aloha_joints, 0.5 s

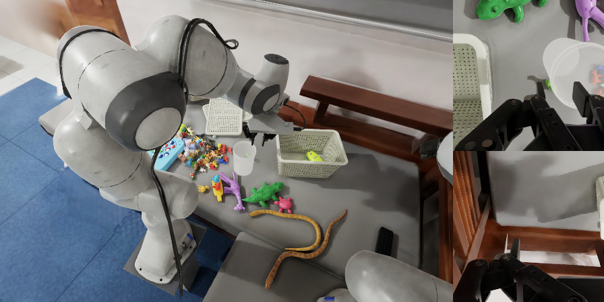R joints -5 -62 -6 -161 -4 126 -9, 347 -361 374, 46 -1 -89, -1 100 -1, 88. L joints 8 -13 -34 -145 -8 132 -40, 395 130 181, -2 5 -100, -34 94 5, 36. Camera -200 5 859, 58 25 -77, 39 -92 0
[0.148, -0.231, -0.587, -2.526, -0.134, 2.305, -0.705, 0.41, -0.085, -1.088, -0.111, -2.811, -0.063, 2.206, -0.158, 1.00]

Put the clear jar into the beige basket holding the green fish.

[0.179, -0.095, -0.618, -2.584, -0.042, 2.484, -0.771, 0.41, -0.085, -1.088, -0.111, -2.811, -0.063, 2.206, -0.158, 1.00]
